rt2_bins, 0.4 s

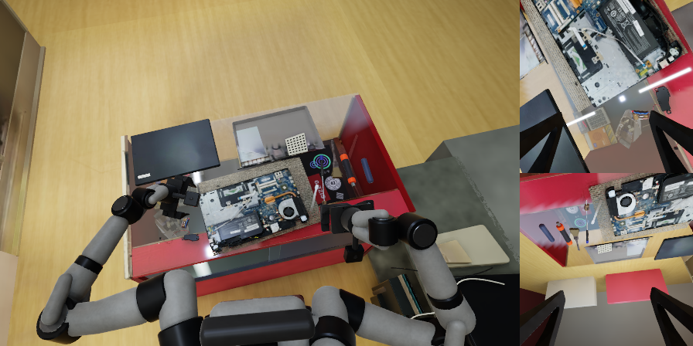R 282 -229 361, 58 8 -81, -6 100 5, 89. L 416 216 181, 15 -45 -88, -91 27 -30, 90. Camera -15 -18 1162, 47 -1 -88, -5 -100 -2

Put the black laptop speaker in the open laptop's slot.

0 128 128 128 128 128 128 3 111 130 91 140 153 157 1
